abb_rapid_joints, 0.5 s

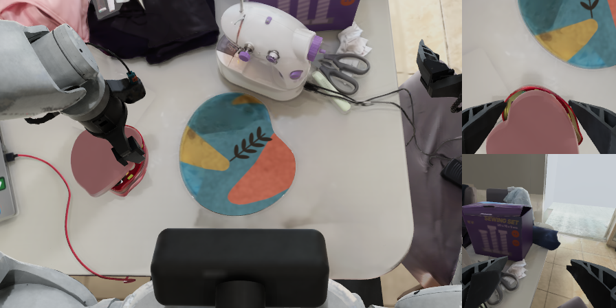R joints -95 -79 123 -127 0 48 48, 461 -307 198, 92 25 -29, 27 -96 2, 79. L joints 128 59 -98 -113 -96 23 -21, 357 215 65, 3 -18 -98, -86 -50 6, 79. Camera -7 -17 886, 38 6 -92, 3 -100 -5
T_ROB_R: MoveAbsJ [-94.9,-78.6,122.5,-127.2,0.0,47.7,47.8], vmax, fine, tool0;
T_ROB_R: g_MoveTo 78.8;
T_ROB_L: MoveAbsJ [128.4,58.6,-97.5,-113.3,-96.5,23.2,-21.4], vmax, fine, tool0;
T_ROB_L: g_MoveTo 78.8;

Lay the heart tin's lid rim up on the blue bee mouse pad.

T_ROB_L: MoveAbsJ [128.3,58.0,-96.6,-113.6,-95.7,22.8,-21.4], vmax, fine, tool0;
T_ROB_L: g_MoveTo 73.7;
